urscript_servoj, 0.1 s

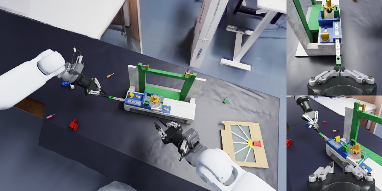R joints 19 24 -70 126 78 -22 3, 438 -29 175, 47 67 -58, 82 -58 1, 22. L joints -13 -26 58 -78 -38 6 65, 510 245 98, 6 -63 -77, -100 -9 0, 0. Camera 198 -45 898, 42 14 -90, 31 -95 0
servoj([0.3271, 0.4106, -1.2258, 2.1964, 1.3696, -0.3764, 0.0585]) # right
rq_move(192) # right
servoj([-0.2251, -0.4555, 1.0045, -1.3571, -0.6557, 0.1056, 1.1279]) # left
rq_move(255) # left

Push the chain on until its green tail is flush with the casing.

rq_move(190) # right
servoj([-0.2259, -0.4633, 1.0032, -1.3672, -0.6588, 0.1210, 1.1180]) # left
